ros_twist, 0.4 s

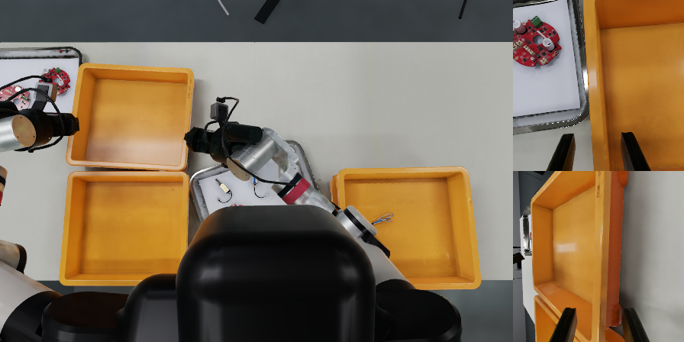R 391 156 98, 30 67 -68, -4 -71 -71, 40. L 443 512 106, 42 -3 -91, -6 -100 0, 40. Camera 163 -9 998, 15 0 -99, -1 -100 0

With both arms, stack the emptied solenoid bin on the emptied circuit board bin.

right_twist: {linear: {x: -0.003, y: 0.004, z: 0.001}, angular: {x: 0.01, y: 0.00, z: 0.00}}
right_gripper: {position: 0.040}
left_twist: {linear: {x: 0.001, y: 0.000, z: 0.001}, angular: {x: 0.00, y: 0.00, z: 0.00}}
left_gripper: {position: 0.040}
